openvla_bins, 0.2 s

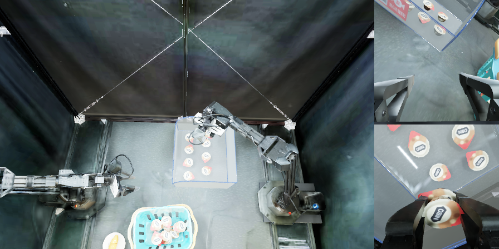R 100 47 1203, -5 53 85, -80 -52 28, 31. L -237 264 1122, 83 13 54, 41 52 -75, 62. Camera 1238, 1 -46 -89

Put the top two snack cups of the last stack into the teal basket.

122 137 99 127 127 131 99 128 128 128 128 128 128 255
